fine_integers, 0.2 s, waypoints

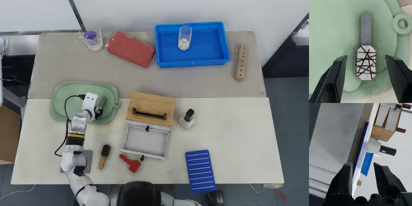R 53 -254 14, 89 41 -21, 10 28 95, 25. L 416 230 58, 54 -14 -83, -28 -96 -2, 46. Camera 56 -44 1085, 35 1 -94, 1 -100 -1
5309,-25355,1418,8808,17698,12424,2532,41609,22988,5800,29116,-4184,8946,4626

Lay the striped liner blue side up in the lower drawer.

4539,-24047,629,10329,16121,11984,2424,41597,22967,5777,29117,-4203,8932,4710
